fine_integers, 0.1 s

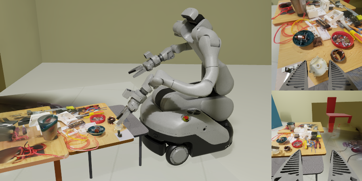R 336 -270 239, 91 0 -42, 0 -100 -1, 98. L 558 102 59, 62 -16 -77, -25 -97 0, 71. Camera 1018 1690 864, -32 -88 -34, -94 34 0
33584,-26982,23885,-26388,87,-16916,9813,55831,10156,5940,28517,-3685,10358,7104

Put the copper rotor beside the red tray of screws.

33593,-27011,23899,-26406,74,-16902,9974,55904,10161,6978,28491,-3691,10387,7226
